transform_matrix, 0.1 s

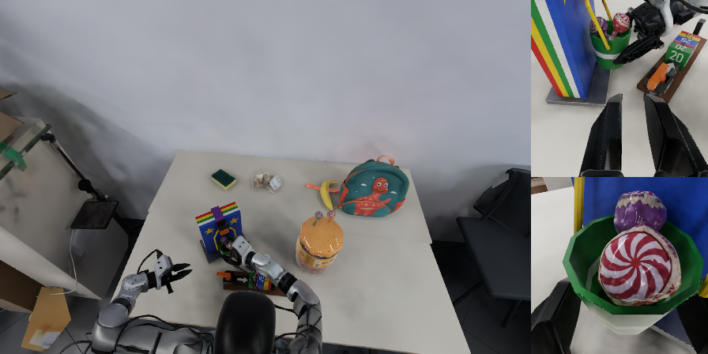R 361 117 69, 43 84 -34, 89 -46 -2, 62. L 250 228 127, 52 -78 -36, -83 -56 3, 15. Camera -78 -38 1030, 64 3 -77, 8 -100 3
right matrix: 0.177 0.886 0.428 0.361 0.295 -0.463 0.836 0.117 0.939 -0.021 -0.344 0.069; gripper: 0.062
left matrix: 0.224 -0.825 0.519 0.250 -0.279 -0.564 -0.777 0.228 0.934 0.029 -0.356 0.127; gripper: 0.015

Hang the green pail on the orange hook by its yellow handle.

right gripper: 0.027
